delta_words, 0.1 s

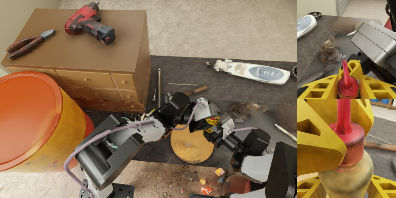R 209 682 214, -57 30 76, 80 2 60, 41. L 204 620 218, 95 32 6, 7 -3 -100, 23. Camera 811, -6 89 44, 100 7 0

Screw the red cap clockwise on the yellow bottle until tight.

R left 1 up 1 tipaway 1 ccw 1 close 10 L left 2 down 5 cw 1 close 6
